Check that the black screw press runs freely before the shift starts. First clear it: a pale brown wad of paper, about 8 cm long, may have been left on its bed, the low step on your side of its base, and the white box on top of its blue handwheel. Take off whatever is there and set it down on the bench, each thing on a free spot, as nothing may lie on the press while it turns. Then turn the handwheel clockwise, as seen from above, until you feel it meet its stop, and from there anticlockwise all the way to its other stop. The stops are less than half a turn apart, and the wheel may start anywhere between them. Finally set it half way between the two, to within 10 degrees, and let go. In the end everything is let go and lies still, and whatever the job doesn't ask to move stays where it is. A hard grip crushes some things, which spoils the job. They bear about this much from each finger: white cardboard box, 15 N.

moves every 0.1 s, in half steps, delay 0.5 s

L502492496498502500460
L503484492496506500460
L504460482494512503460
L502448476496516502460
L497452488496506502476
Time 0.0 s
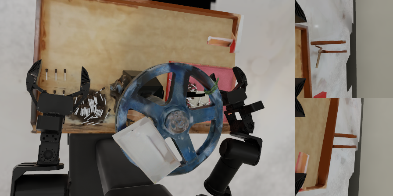C608 R629697253476527593597501525094e619691115 L492664258517525595599500483095e477695140

L490450479482506506486e337416591
L497426460475518508495e265352587
L492384436467528511500e218282579
L483360415457534512500e213220569
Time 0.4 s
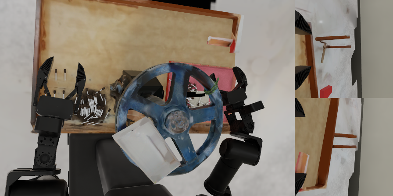C608 R629697253476527593597501525094e619691115 L496658254526529592596499473049e473693147

L469384422457522510500e272248552
L458370415453522512500e298212532
L460356411451524516500e330182507
L456382438465512513500e387250492
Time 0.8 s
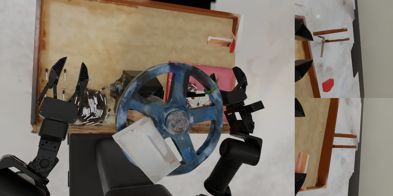C608 R629697253476527593597501525094e619691115 L500653253533531589593504464036e454683154

L461384449473510514500e438288485
L488398459481520516500
L514406451481530518500e524388568
L521396446482534520500e536380573
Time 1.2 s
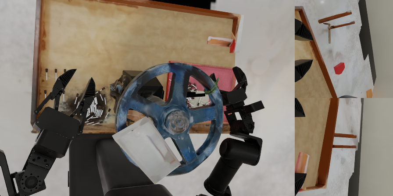C608 R629697253476527593597501525094e619691115 L504639241548548573583502445036e428655161

L535400441482536522500e543362558
L543410442484536525500e547340530
L546430448488532523500e545352508
L542452456492520519500e537378491
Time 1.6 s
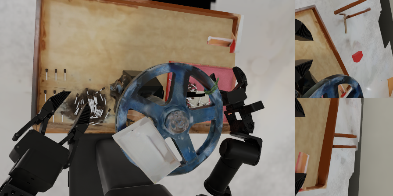C608 R629697253476527593597501525094e619691115 L500622232550564559577498436036e419621165

L517474482497510512500
L509486491497508510500
L509488489497510508500
L513484487499510510500e521436460
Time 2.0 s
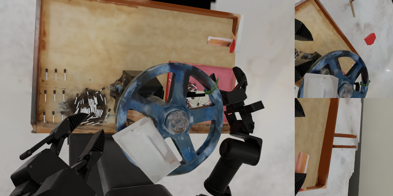C608 R629697253476527593597501525094e619691115 L509609221553576538560498420036e425601172

L513486487499506508500
L513492489499506506500
L511494493498506504500
L509494491498504504500
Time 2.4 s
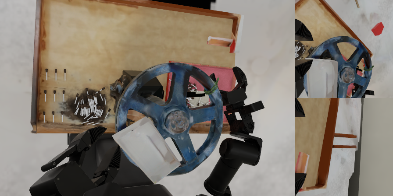C608 R629697253476527593597501525094e619691115 L513606217551580531554498416036e430585167

L506496495
L506496497500502504500
L509496493498504504500
L509496493500504504500
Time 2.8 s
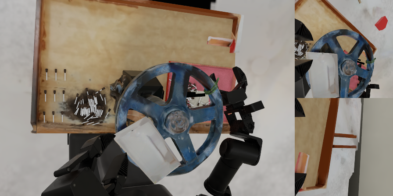C608 R629697253476527593597501525094e619691115 L516604215549583527549499413036e433576163

hold
hold
hold
hold
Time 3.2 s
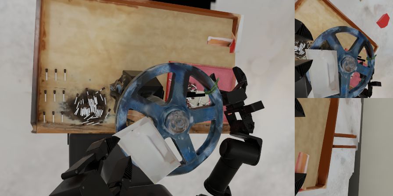C608 R629697253476527593597501525094e619691115 L517603213548584525548499412036e435574162

L506514505500502500500
L513530509
L521552514498504500500
L526562518
L521552516e498504504
L521548512e500498498
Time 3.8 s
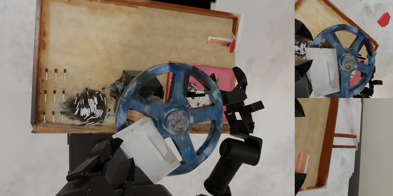C608 R629697253476527593597501525094e619691115 L519603213547585525546501411036e436573163

L523548512500502500500
L517542509498502500469
L510530505498500500469
L506514503500500500477
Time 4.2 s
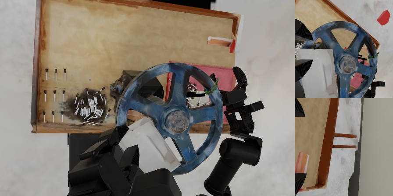C608 R629697253476527593597501525094e619691115 L523613217548585523545500410036e436575166

L502506500500500500494e503494494
L500500500e503490492
L500496500
L500474500
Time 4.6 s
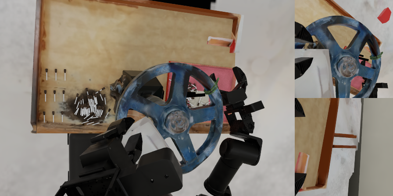C608 R629697253476527593597501525094e619691115 L527620219548585523544500410011e436575166

L500452502
L502440504
L502442502
L500464502
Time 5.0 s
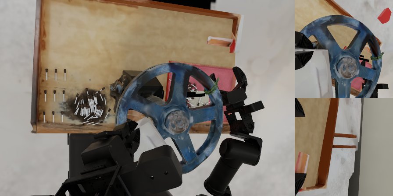C608 R629697253476527593597501525094e619691115 L527621219548585523544500410003e436575166

L500486504
hold
hold
hold
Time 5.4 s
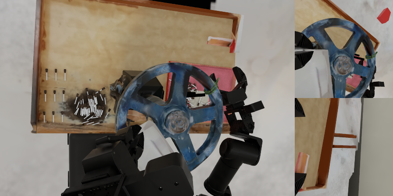C608 R629697253476527593597501525094e619691115 L527611218548585523544499410003e439571165

L493500507
L483498516
L465496531
L452494542
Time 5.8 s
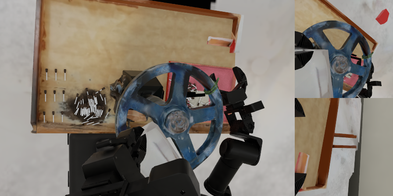C608 R629697253476527593597501525094e619691115 L527609219548585523544500410003e440570165

L470496527e494504495
L472496527e495498488
L451494540
L444496547
L466498529
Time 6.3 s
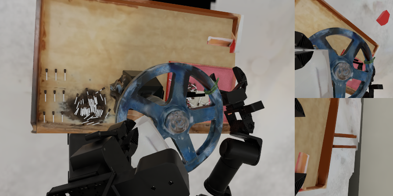C608 R629697253476527593597501525094e619691115 L520609225547585524544501410003e439573166

L468500529498498500500e497496490
L457498540e497494488
L444500551
L465500531
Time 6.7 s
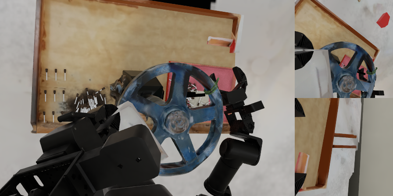C608 R629697253476527593597501525094e619691115 L512607232547585524544500410003e437574166

L469508533
L464514547
L458520552
L464528551
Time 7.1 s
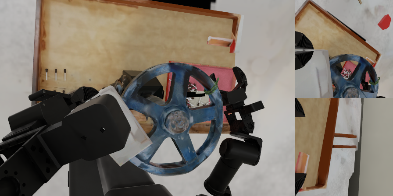C608 R629697253476527593597501525094e619691115 L503607240547585523544500410003e436576166

L468534553498496498500
L474536548
L480542548
L486550549
